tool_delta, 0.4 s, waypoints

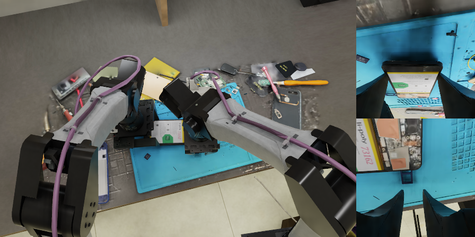R 54 773 213, 3 99 16, 100 -4 3, 26. L -64 787 266, 11 99 0, -5 0 100, 70. Camera 809, 0 93 36, 100 0 0

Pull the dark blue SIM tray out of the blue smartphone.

R506491501504481498501 L502497508501501499491
